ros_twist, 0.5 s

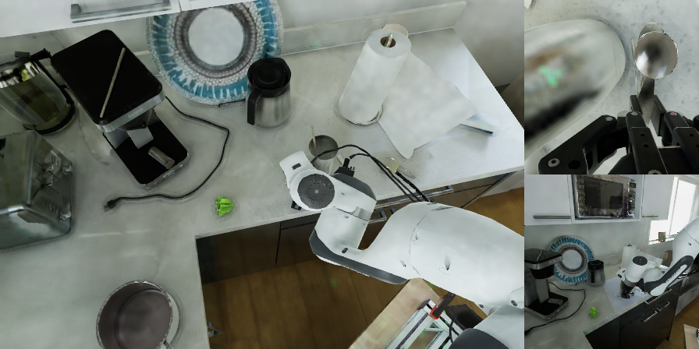R 556 -146 36, 32 -30 -90, -45 79 -43, 15. Camera 305 210 930, 35 -29 -89, -65 -76 -1

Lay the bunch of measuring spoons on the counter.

twist: {linear: {x: 0.001, y: -0.007, z: -0.014}, angular: {x: -0.01, y: 0.00, z: 0.00}}
gripper: {position: 0.029}
